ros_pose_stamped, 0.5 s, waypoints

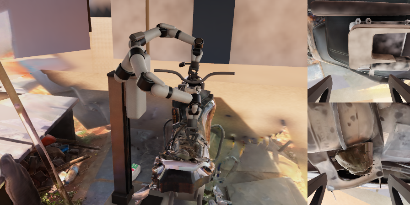R 452 -262 932, 3 -29 -96, -26 92 -28, 76. L 355 292 1157, -13 14 -98, -5 99 15, 71. Base. Camera 662 -1639 1674, -28 90 -34, 95 30 0
right_pose: {position: {x: 0.4520, y: -0.2622, z: 0.9316}, orientation: {x: 0.134, y: -0.980, z: 0.146, w: 0.004}}
right_gripper: {position: 0.0763}
left_pose: {position: {x: 0.3545, y: 0.2917, z: 1.1566}, orientation: {x: 0.031, y: -0.995, z: -0.075, w: 0.063}}
left_gripper: {position: 0.0706}
base: {forward: 0.0000, left: 0.0000, turn_left: 0.000}

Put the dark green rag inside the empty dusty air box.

right_pose: {position: {x: 0.4544, y: -0.2574, z: 0.9201}, orientation: {x: 0.180, y: -0.963, z: 0.199, w: 0.010}}
right_gripper: {position: 0.0776}
left_pose: {position: {x: 0.3546, y: 0.2916, z: 1.1566}, orientation: {x: 0.031, y: -0.995, z: -0.074, w: 0.063}}
left_gripper: {position: 0.0717}
